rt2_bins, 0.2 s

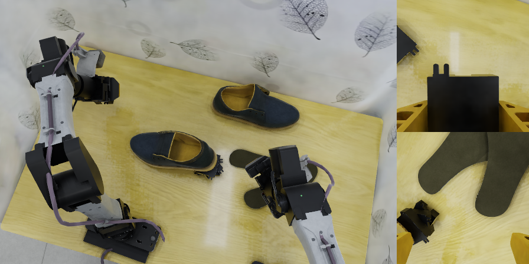R 216 -90 128, 20 22 -95, -58 -76 -30, 84. L 321 390 129, 36 -21 -91, 20 -93 30, 52. Camera 29 23 1051, 27 9 -96, 32 -95 0

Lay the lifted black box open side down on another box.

0 125 126 122 113 135 119 27 130 147 121 144 121 120 221
